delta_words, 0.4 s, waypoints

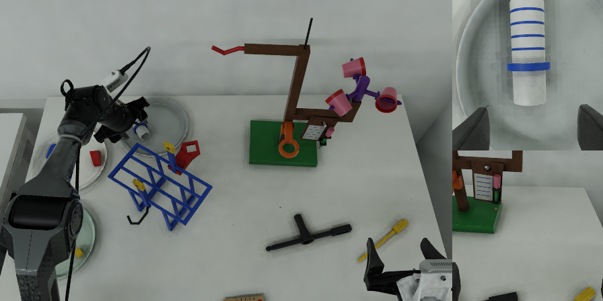R 300 699 204, 2 34 94, 100 -3 -1, 87. L -227 827 542, 17 93 34, 79 -33 51, 52. Camera 912, 0 87 50, 100 0 0

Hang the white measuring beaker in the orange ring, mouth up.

R right 0 open 1 L right 5 down 14 away 7 ccw 1 tipright 1 close 1
